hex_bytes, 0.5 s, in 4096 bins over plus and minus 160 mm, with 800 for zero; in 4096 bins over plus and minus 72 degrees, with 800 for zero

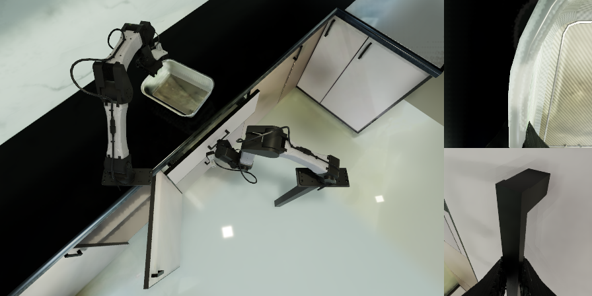R -6 1106 457, -38 53 76, -39 -83 39, 13. L -309 899 705, 3 100 0, 83 -2 -56, 3. Camera 1358, 0 93 36, 100 0 0

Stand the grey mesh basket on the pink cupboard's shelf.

81784787C800800800FFF8037FB77A805805803FFF
